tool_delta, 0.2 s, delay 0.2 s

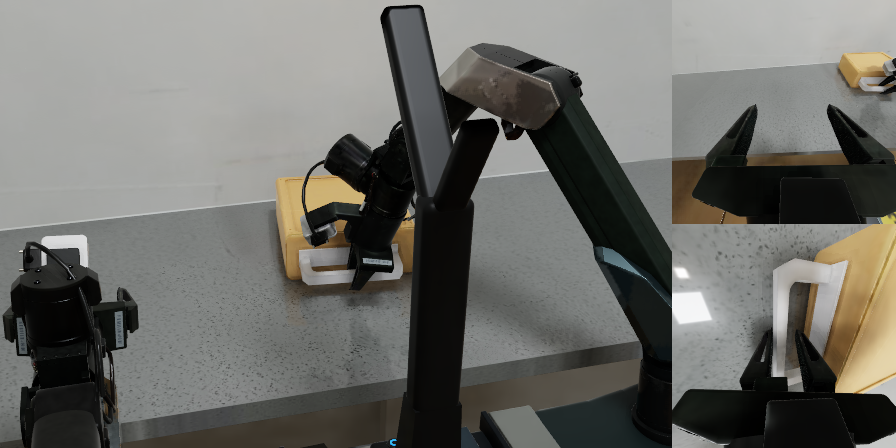R 27 663 1156, -28 92 27, -15 -32 94, 28. L -279 511 836, -23 12 97, 97 6 22, 89. Camera 695, 0 45 89, 100 0 0

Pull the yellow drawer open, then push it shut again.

R499500447497501501545
